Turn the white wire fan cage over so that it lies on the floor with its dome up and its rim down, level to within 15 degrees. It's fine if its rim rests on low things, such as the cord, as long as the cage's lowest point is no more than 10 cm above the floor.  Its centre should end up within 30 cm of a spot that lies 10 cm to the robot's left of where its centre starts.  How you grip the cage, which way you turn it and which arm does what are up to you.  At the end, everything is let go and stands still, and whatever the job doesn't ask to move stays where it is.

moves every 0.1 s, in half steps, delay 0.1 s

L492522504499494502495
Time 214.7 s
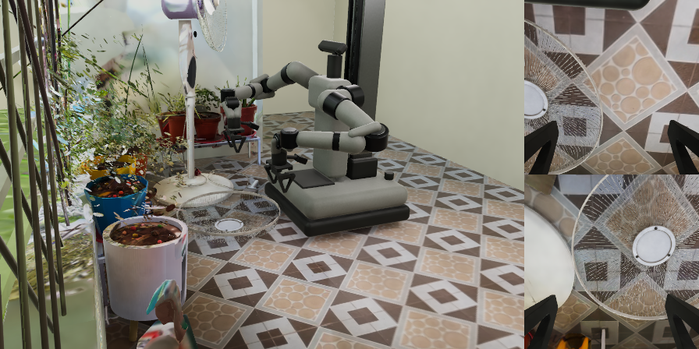C520 R468648739500600498535498406089e506591815 L514661659503600505540504409089e591603627

L484542509501486503494
L474572518505476504486e495550519
L467590522505472504490e493558525
L461592520504472508486
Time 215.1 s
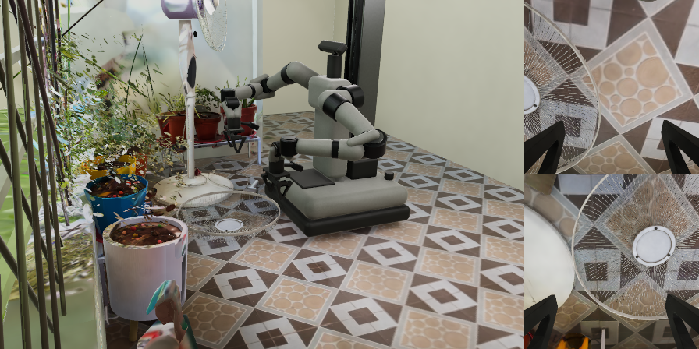C520 R468648739500600498535498406089e506591815 L510671659500600505550504414076e591610629

L456588522505470510491
L469580527508474507488e493560536
L475568527507478505493e490540528
L479542511503486503494
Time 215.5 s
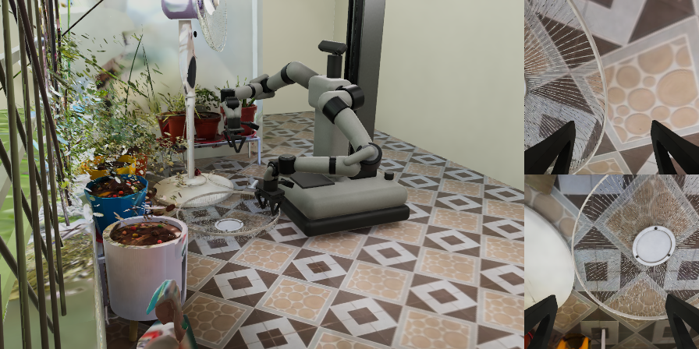C520 R468648739500600498535498406089e506591815 L504689663495600507566508425059e590623636

L479524510502490505500
L490512511
L495502509
L500502506
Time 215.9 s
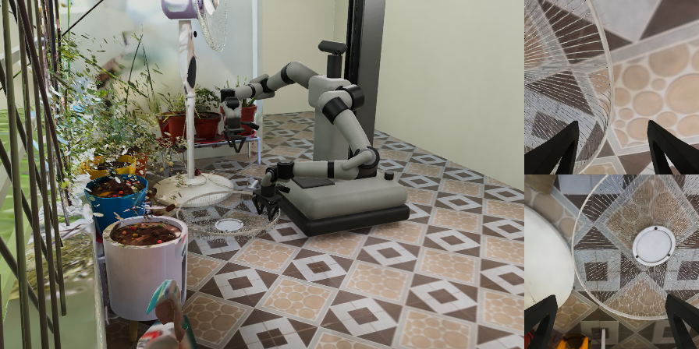C520 R468648739500600498535498406089e506591815 L501693663492600506570510429055e589626639

L498502506
L498502506
L498502506
hold
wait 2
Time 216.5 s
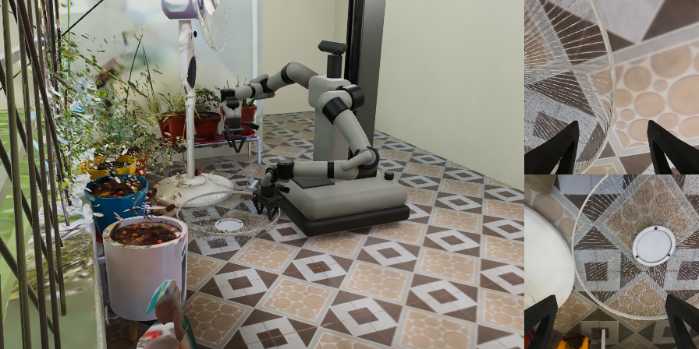C520 R468648739500600498535498406089e506591815 L500694664492599507570510429055e588627639

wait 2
L497522503
L494546506501500498500
L497556509501502496490
L493548508502502501489
L490544505501500503486
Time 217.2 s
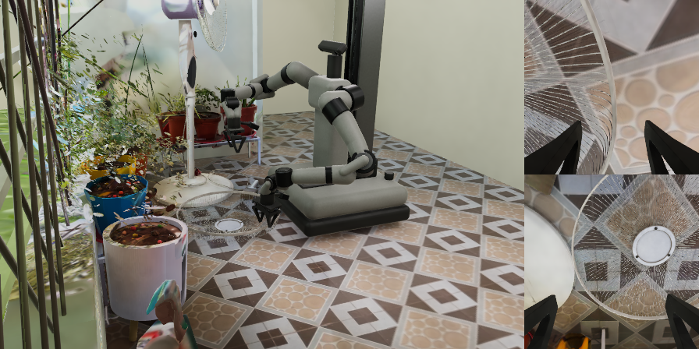C520 R468648739500600498535498406089e506591815 L500703665494600507570510430047e587631643

L492546504500500500492
L495536507500502500492
L496524505
L495508502500502500465
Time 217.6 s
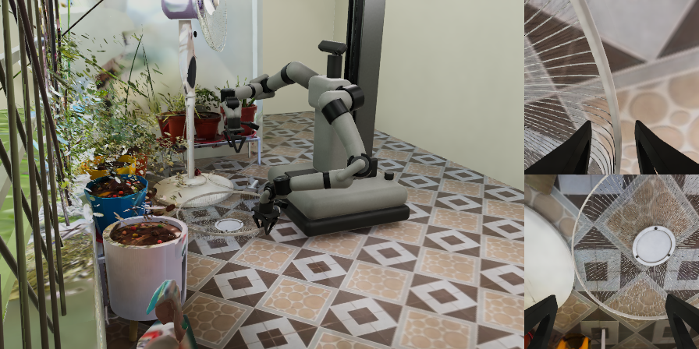C520 R468648739500600498535498406089e506591815 L499712665493600507571510430034e585635646

L499502502500502500468
L500498500500502500483
L499496496
L498496495
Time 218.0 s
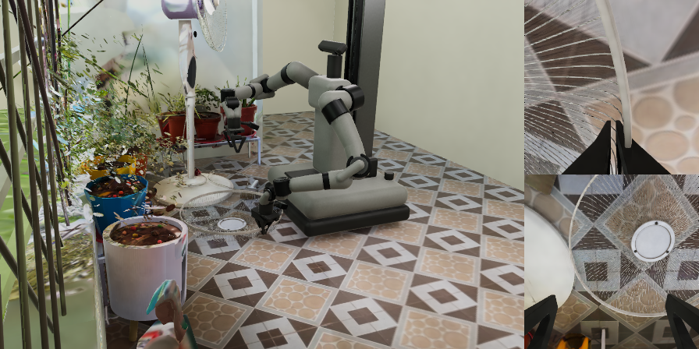C520 R468648739500600498535498406089e506591815 L499713666493599508570510430004e584635647

L497496497
L497496497
L499496497
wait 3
L501480496503494497497
L503464491508488495497
L502434482512478491497
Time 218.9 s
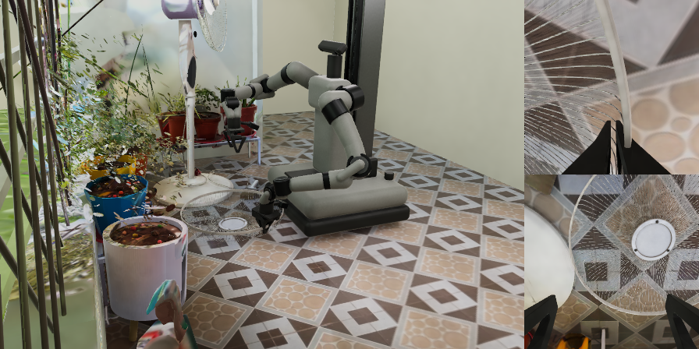C520 R468648739500600498535498406089e506591815 L501711666496599510571509431004e585634646

L504416476514470486496
L507402481518464481496
L512398485520460475496
L514400486521460471496e496424445
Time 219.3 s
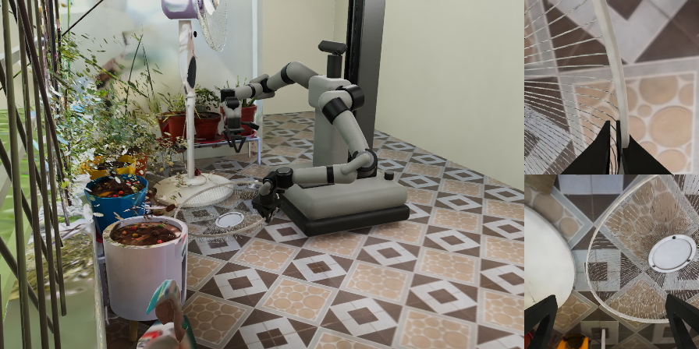C520 R468648739500600498535498406089e506591815 L504696661507598520587504450005e587627640

L515406488519462471496e491412443
L510406491519462471496
L503408497523462472496
L497408509530464477496e491436471
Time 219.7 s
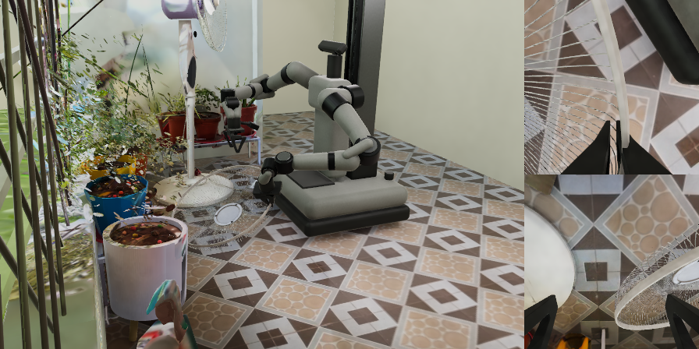C520 R468648739500600498535498406089e506591815 L507678660521590539597488478005e587614631

L493406519532466477496e491428471
L484404520535466481496
L477408522536466483496
L479414529540470483496
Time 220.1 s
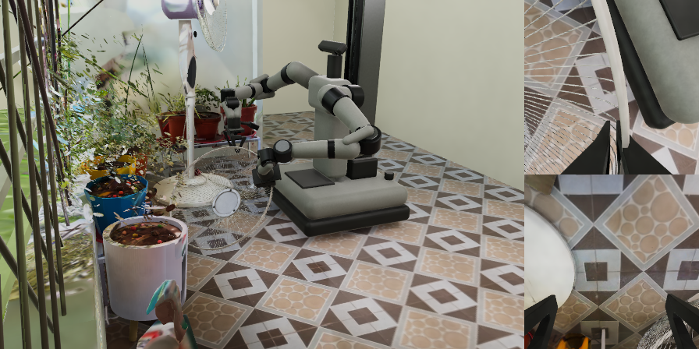C520 R468648739500600498535498406089e506591815 L506659664522572566596473498005e585604627

L478418530543472482496e489460490
L475420527543472482496e486460491
L471422521540472483496
L467428520540474483496
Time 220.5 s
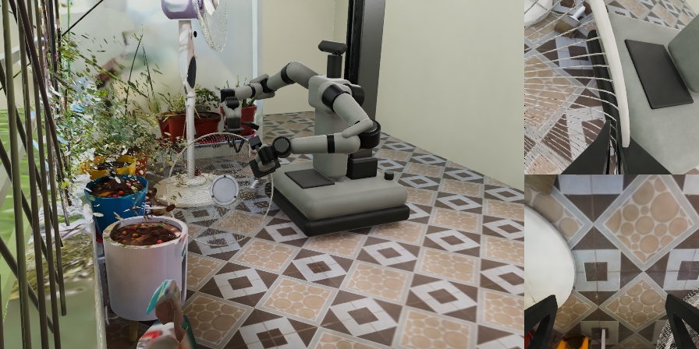C520 R468648739500600498535498406089e506591815 L503644671515545588590457507005e584599626

L470434523544476480496
L469438521546478478496
L466440517546478478496e489506502
L465450515544478478496e488508504
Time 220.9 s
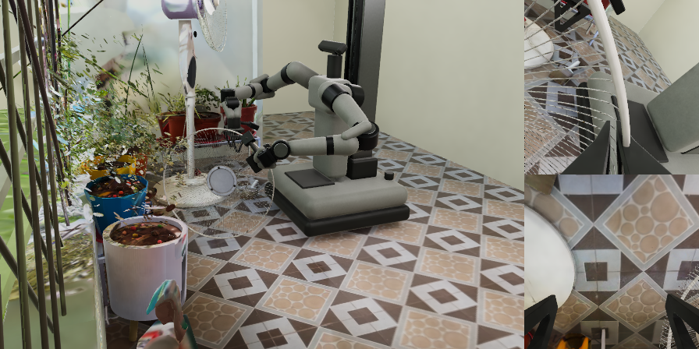C520 R468648739500600498535498406089e506591815 L497632675503514599580440506005e583601626

L464454510543478475496
L462458510546478474496
L463468508544480471496
L458482504543480469496
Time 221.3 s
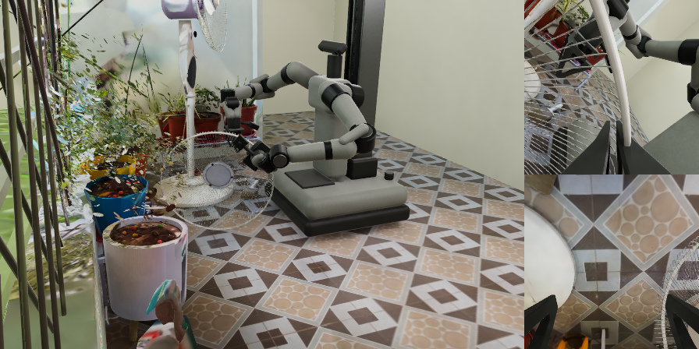C520 R468648739500600498535498406089e506591815 L490624676485486598566425499004e581604627

L455484501543480469496
L446486495541478468496
L441490491540478466496
L440498489535480468496
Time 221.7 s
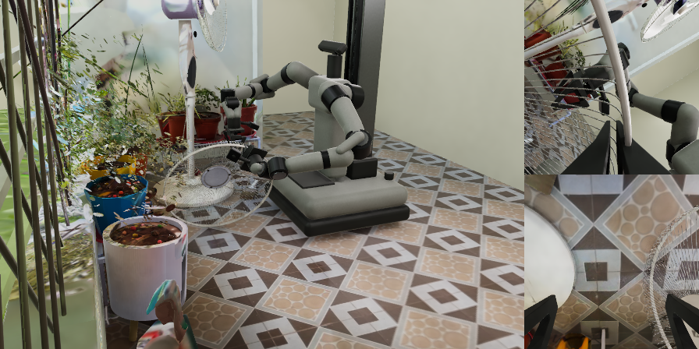C520 R468648739500600498535498406089e506591815 L480624675463467587546413486004e578610630

L442498490532482471496
L448492490525484477496
L457494491521488482496
L469496493515492488496
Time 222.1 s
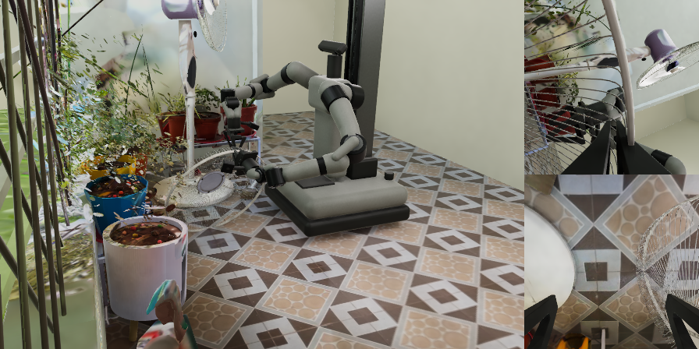C520 R468648739500600498535498406089e506591815 L469625672445461574530408474004e575614632

L476494496511496493496
L487494500505498498496
L496492501
L501492503
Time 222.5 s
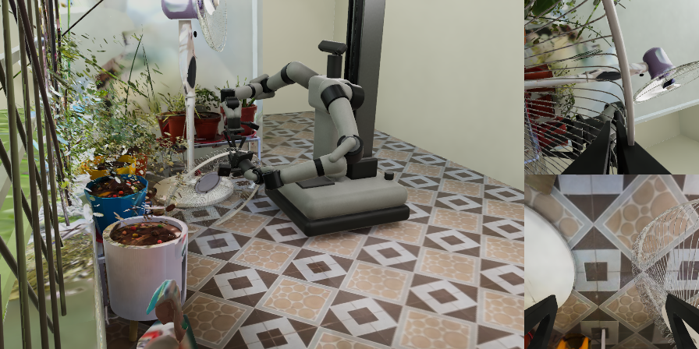C520 R468648739500600498535498406089e506591815 L465626671440461570526408470004e573614633

L501492504
L501492504
L501492503
L501494503
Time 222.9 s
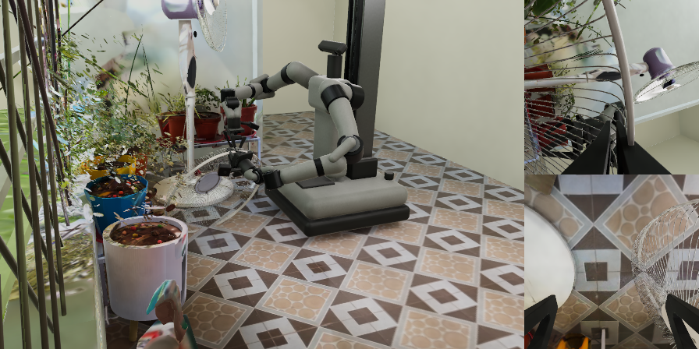C520 R468648739500600498535498406089e506591815 L465626671440461570526408470004e573614633

L499494502
L500494500
L500496500
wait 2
L510502491505500504496
L517508483508500507496
L529526468503500503514
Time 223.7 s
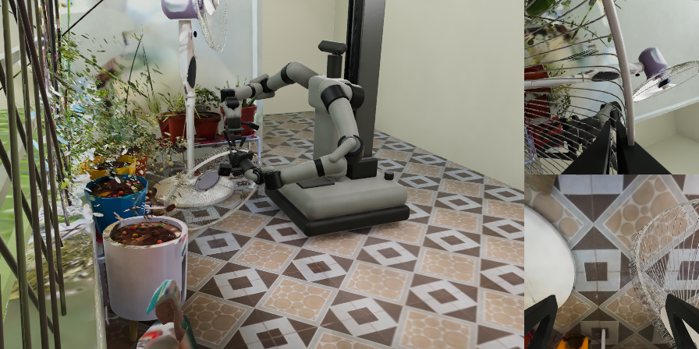C520 R468648739500600498535498406089e506591815 L466625670441457568528410467004e574615633

L535538457499498497507
L543550445489496490517
L550566437479496482511
L560588428471496475520
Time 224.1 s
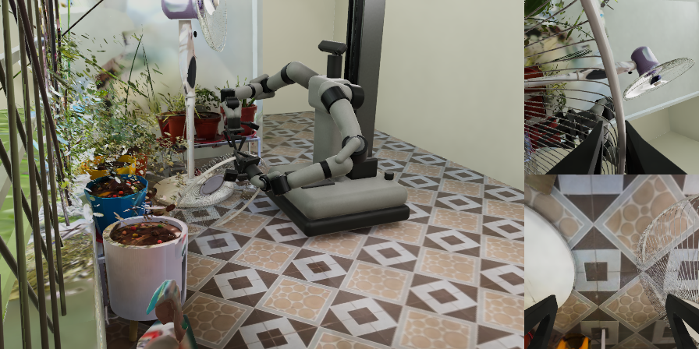C520 R468648739500600498535498406089e506591815 L473628662441456568529410468019e578614632

L569604423470494470515
L569618423469492468521
L565620428469492469515
L558622434469494469521
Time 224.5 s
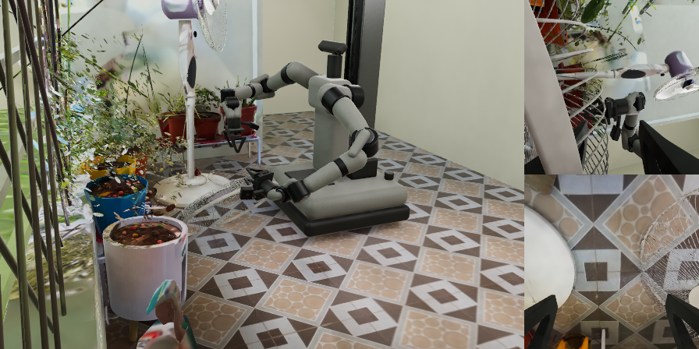C520 R468648739500600498535498406089e506591815 L484645648432480571514402485044e584607628

L552624438469494469514
L546630444469492468521
L541636451469492468514
L533642463471494468520
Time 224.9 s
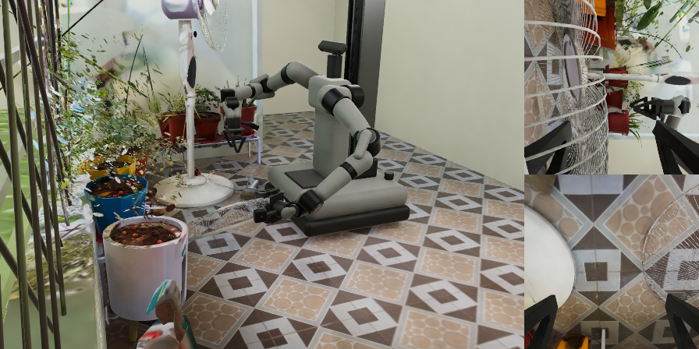C520 R468648739500600498535498406089e506591815 L493668637427506568496400504070e585609629

L527644472473494469514
L518628481476494472510
L509610486478496477500
L506592489482498481500
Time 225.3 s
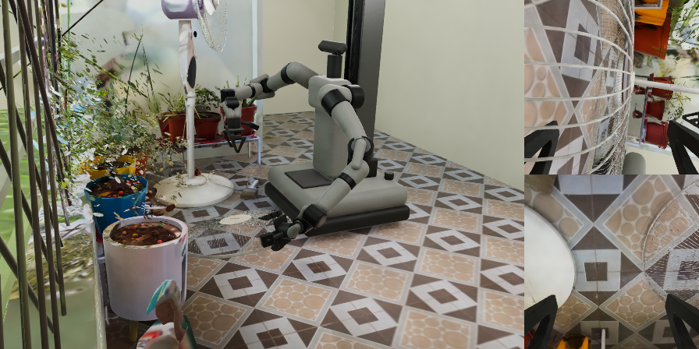C520 R468648739500600498535498406089e506591815 L497693633428529562477404518088e581616633

L506582489483498483500
L518562479482498481500
L531548469479498475500
L549530454476500472500
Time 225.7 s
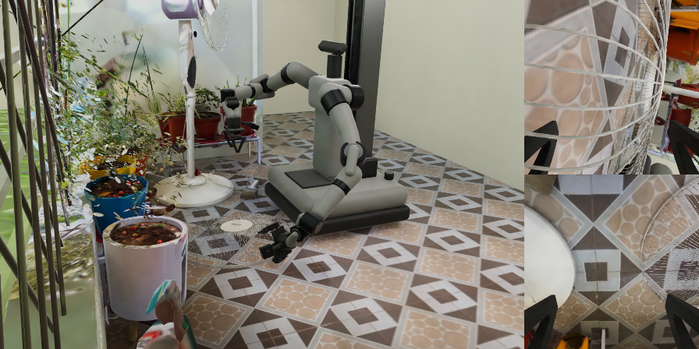C520 R468648739500600498535498406089e506591815 L498707632430542558467409526089e577621636

L563520444474500471500
L576514436480500478500
L588516434488500485500
L590496441493500489500
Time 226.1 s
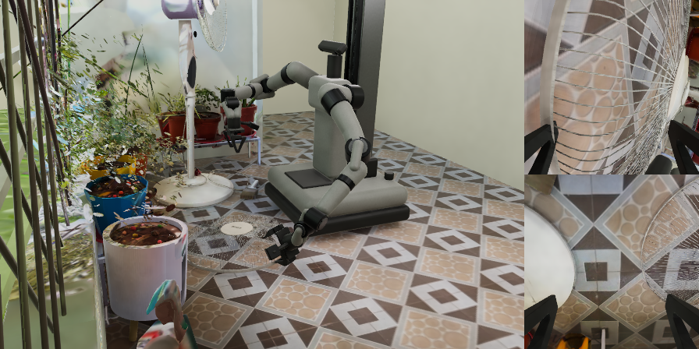C520 R468648739500600498535498406089e506591815 L505707623436556552457417537090e580615632

L587474442495500490500
L565450456496500492500
L547446470495500492500
L533462484495502492500
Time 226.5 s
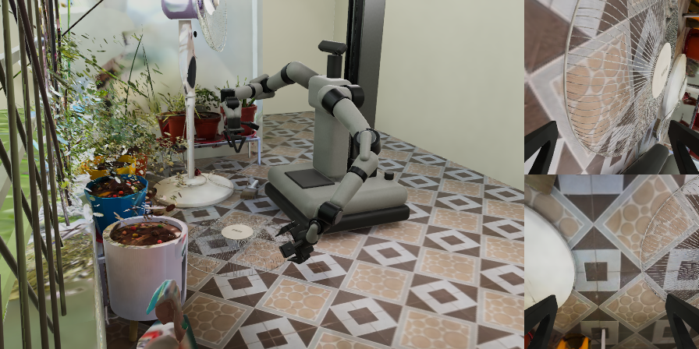C520 R468648739500600498535498406089e506591815 L515697614435557551457418537090e586607629

L535484485493502489500
L532504488496500488500
L524512492495500490500
L522516491495500492500
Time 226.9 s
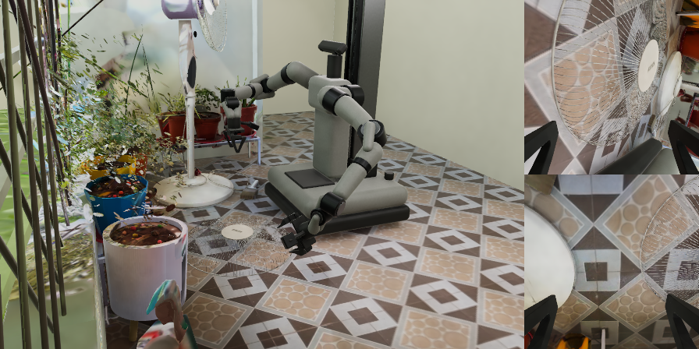C520 R468648739500600498535498406089e506591815 L517691614436557551456418537090e589600627

L522516491496500492500
L522516491496500492500
L522516491496500492500
L520514492496500494500
L517512495498500495500
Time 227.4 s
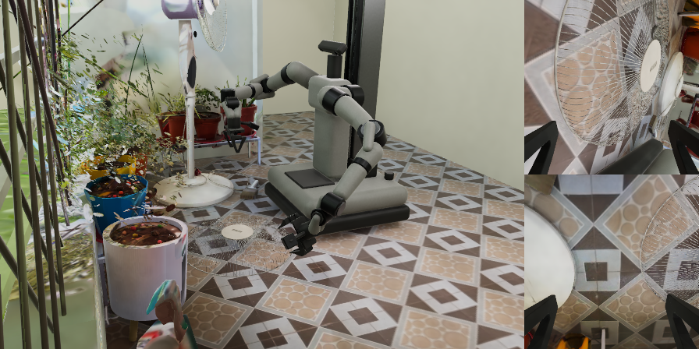C520 R468648739500600498535498406089e506591815 L517692613437558551455419538090e589600627

L510506497
L503502499
hold
hold
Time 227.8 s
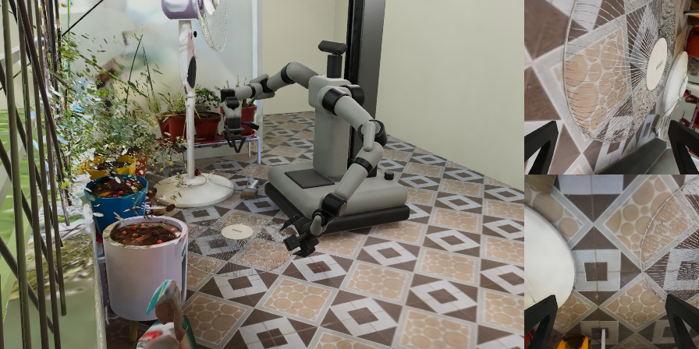C520 R468648739500600498535498406089e506591815 L519693613438560551454420538090e589600627

hold
hold
hold
hold
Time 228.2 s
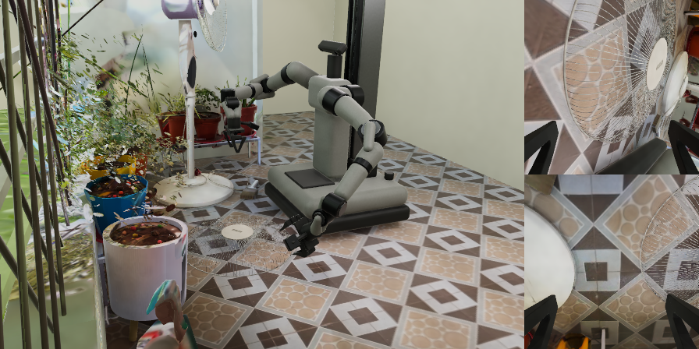C520 R468648739500600498535498406089e506591815 L519693613438560550454420538090e589600627

hold
hold
hold
hold
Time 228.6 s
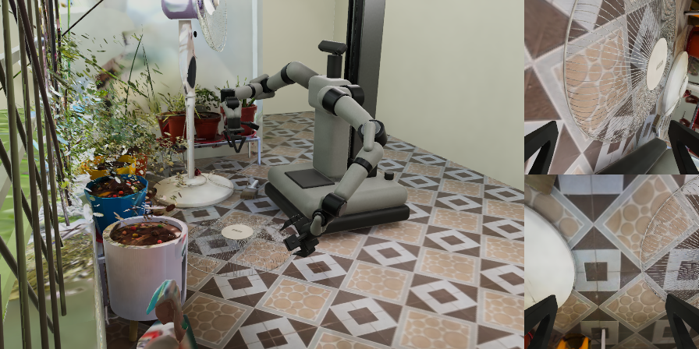C520 R468648739500600498535498406089e506591815 L519693613438560550454420538090e589600627

hold
hold
hold
hold
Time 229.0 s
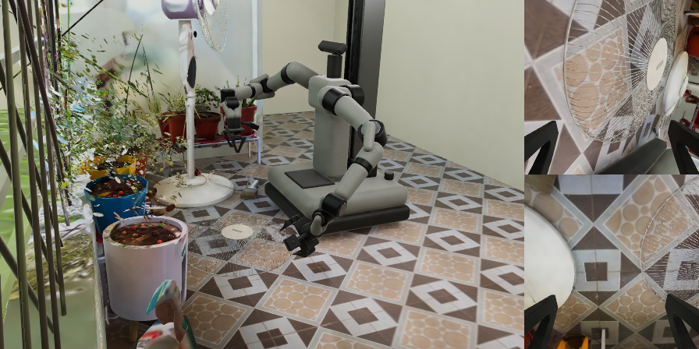C520 R468648739500600498535498406089e506591815 L519693613438560550454420538090e589600627

done
